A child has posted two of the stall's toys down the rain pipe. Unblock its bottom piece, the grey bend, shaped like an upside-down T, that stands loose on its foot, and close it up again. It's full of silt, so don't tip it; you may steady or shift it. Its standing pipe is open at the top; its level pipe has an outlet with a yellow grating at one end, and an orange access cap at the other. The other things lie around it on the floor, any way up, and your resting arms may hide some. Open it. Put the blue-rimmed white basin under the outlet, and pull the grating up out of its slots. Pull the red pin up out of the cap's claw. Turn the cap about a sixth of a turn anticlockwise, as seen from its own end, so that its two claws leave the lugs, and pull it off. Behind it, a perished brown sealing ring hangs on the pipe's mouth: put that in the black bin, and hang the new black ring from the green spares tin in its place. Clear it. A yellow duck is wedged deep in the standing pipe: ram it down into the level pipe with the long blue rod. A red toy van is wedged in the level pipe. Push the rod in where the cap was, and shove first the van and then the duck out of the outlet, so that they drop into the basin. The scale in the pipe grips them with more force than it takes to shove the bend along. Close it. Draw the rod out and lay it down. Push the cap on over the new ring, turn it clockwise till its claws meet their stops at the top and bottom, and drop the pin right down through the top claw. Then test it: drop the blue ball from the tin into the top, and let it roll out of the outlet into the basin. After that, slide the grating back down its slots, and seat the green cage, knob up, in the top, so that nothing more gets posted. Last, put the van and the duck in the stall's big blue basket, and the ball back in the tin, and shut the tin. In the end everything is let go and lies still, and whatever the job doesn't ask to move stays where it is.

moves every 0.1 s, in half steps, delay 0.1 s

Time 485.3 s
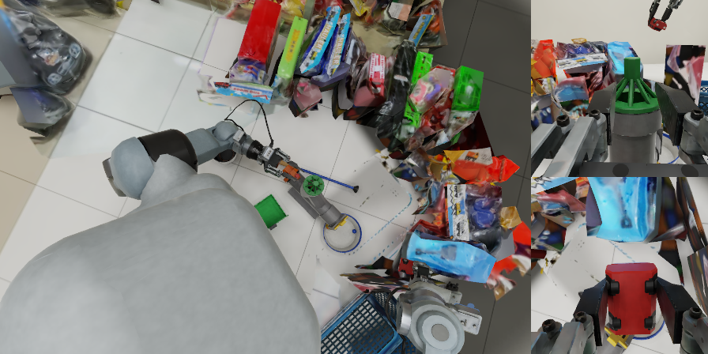C581 R603701220537589526486533407038e557623114 L530722288586487450450499413033e402686282

R503486457
R497488442
R502488424
R498494452
R491506453500502504490
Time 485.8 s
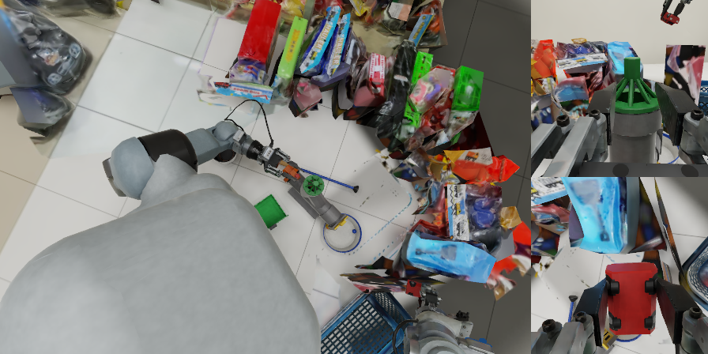C581 R604697207538589527487534407038e544607107 L530722288586487450450499413033e402686282

R483516443500502507490
R483520424497506510490
R489514452499504506490
R487524459497500505490
R476538455496498511490
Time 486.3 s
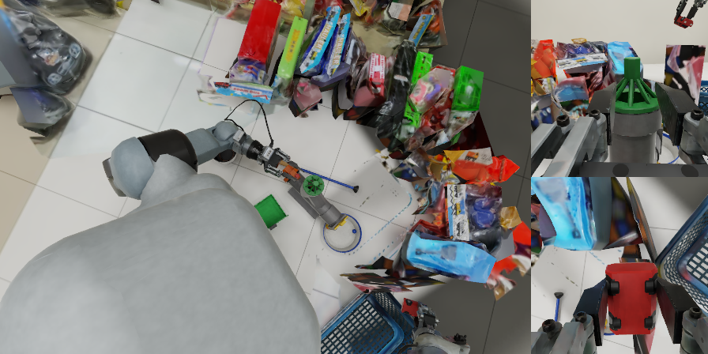C581 R601700195534590526484533407038e535596104 L530722288586487450450499413033e402686282

R470548442492498514490
R483530462496500507490
R487534464494500506490
R489546456490498508490
R485558447488498509490
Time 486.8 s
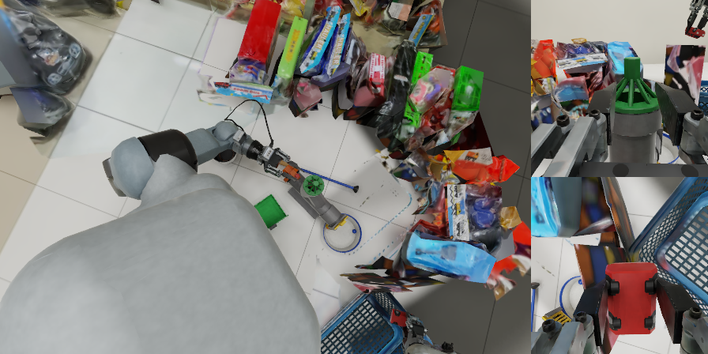C581 R596710184526594522483526405038e534593105 L530722288586487450450499413033e402686282

R492536467492498505490
R500534465492500505490
R511540455492500502490
R512550442491502504490
R505532461493502503490
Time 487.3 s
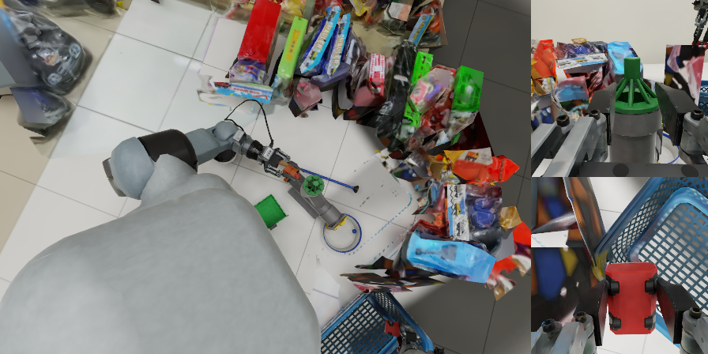C581 R597720174523596514484518403038e537595105 L530722288586487450450499413033e402686282

R509532461493502500490
R513540454493502500490
R515548441490504501490
R510530460493504500490
R510532464496502500490
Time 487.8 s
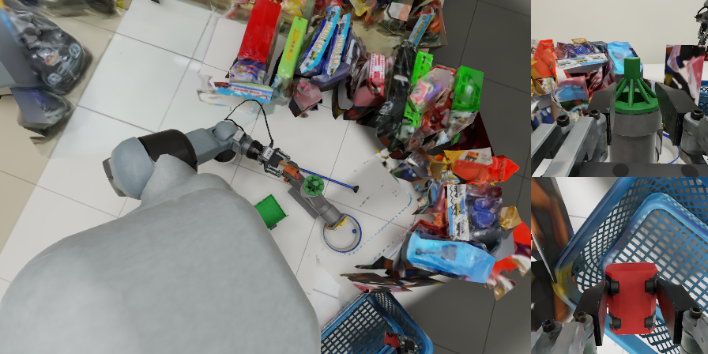C581 R599730162522597507482511402038e540598106 L530722288586487450450499413033e402686282

R514544457494502499490
R515554444491504499490
R507536465494502499490
R505542477
R502560485498500499490
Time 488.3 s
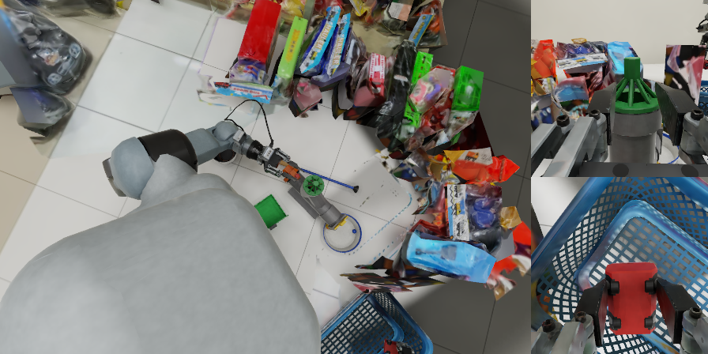C581 R603740154524597502481507402038e544602107 L530722288586487450450499413033e402686282

R499574478496500500490
R499546483
R498546492
R502560497
R495576497
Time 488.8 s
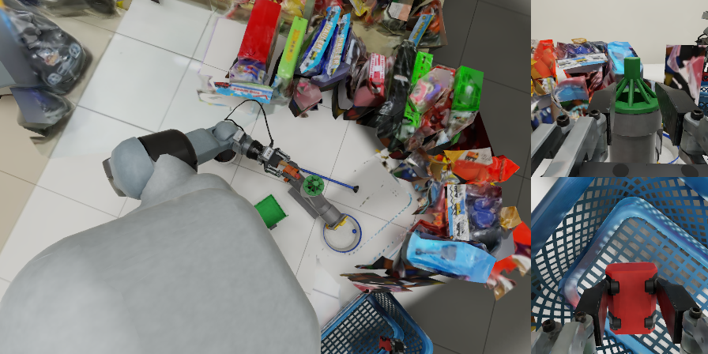C581 R603754152525597501482505402038e549611109 L530722288586487450450499413033e402686282

R498548492
R500548493
R502562497
R497574498
R498548492
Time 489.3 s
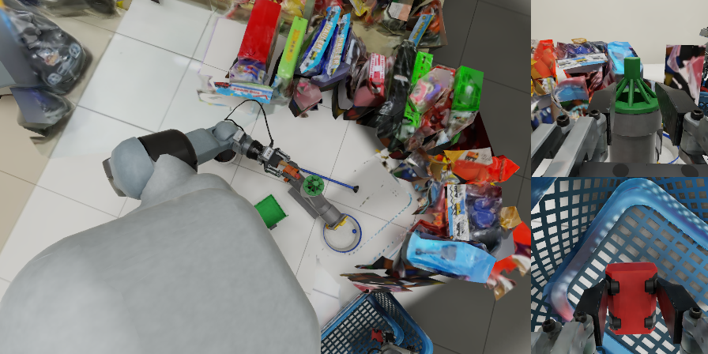C581 R603769152524597501482505402038e553622112 L530722288586487450450499413033e402686282

R501540491
R503542495
R498544496
R500534493
R501522494
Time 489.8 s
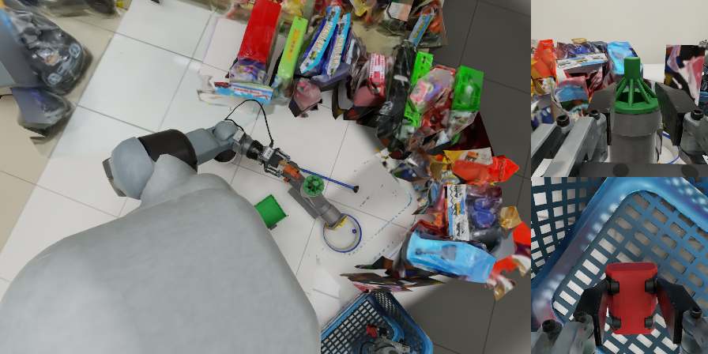C581 R603780152524597501481505402038e555631115 L530722288586487450450499413033e402686282

R501518498
R501518498e493518500
R499518497e493518500
R499516497
R501514498
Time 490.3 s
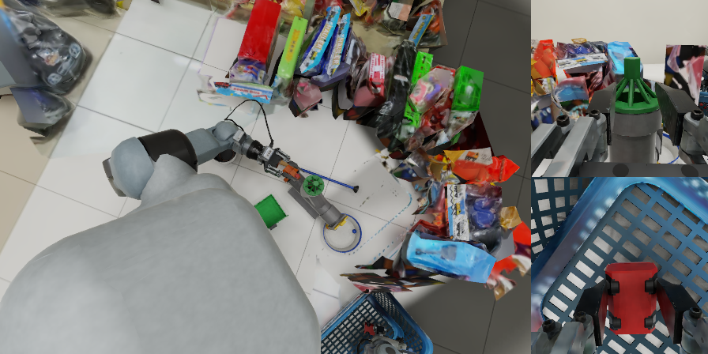C581 R603785151524597500481505402038e555636116 L530722288586487450450499413033e402686282

R501514498
R501508498
R501504498
hold
hold
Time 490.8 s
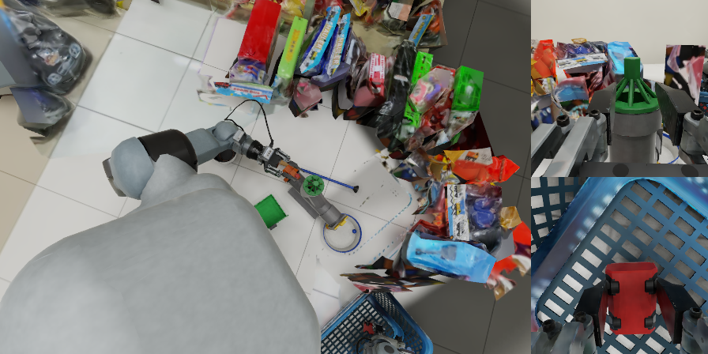C581 R603787151524597500481505402038e555638117 L530722288586487450450499413033e402686282

hold
hold
R501500498500500500516
R501500498500500500516
R500500500500500500514
R500500500500500500505
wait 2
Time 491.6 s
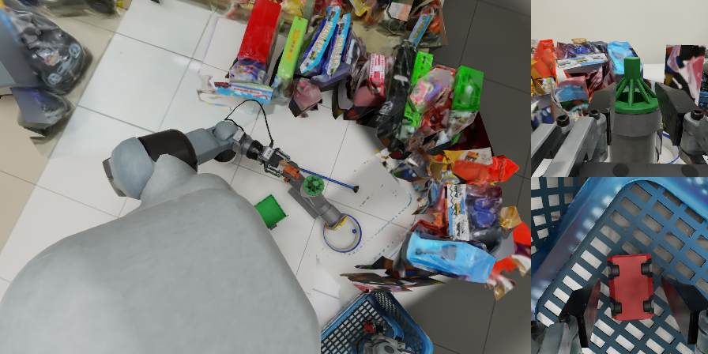C581 R603787151524597500481505402052e555636116 L530722288586487450450499413033e402686282

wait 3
R500466500
R500434500
R502402504
R503388511
R502384513
R502384513
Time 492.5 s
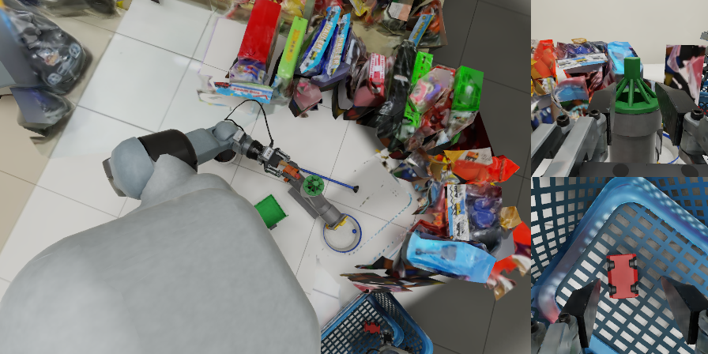C581 R603768149524597499481504402052e552622111 L530722288586487450450499413033e402686282

R501384517
R502384520
R505394545505494496500
R508402568504490493500
R504406579505490496500
